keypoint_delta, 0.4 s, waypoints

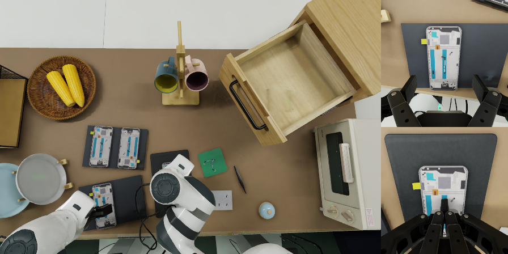R -41 846 -69, 0 100 -1, 99 0 12, 1. L -307 774 -169, 0 100 0, 98 0 19, 88. Camera 873, 3 99 16, 100 -3 0

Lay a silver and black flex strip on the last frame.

R499500500484501500516501504 L500500500
